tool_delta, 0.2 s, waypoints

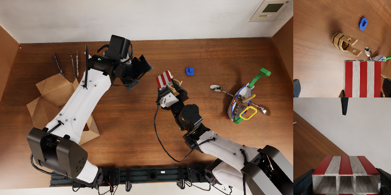R 85 595 287, -35 10 93, 75 -57 34, 66. L -9 576 326, 56 77 29, 68 -63 37, 89. Camera 793, 0 93 36, 100 0 0

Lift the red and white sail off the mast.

R508482504503506494495 L500500500500500500501
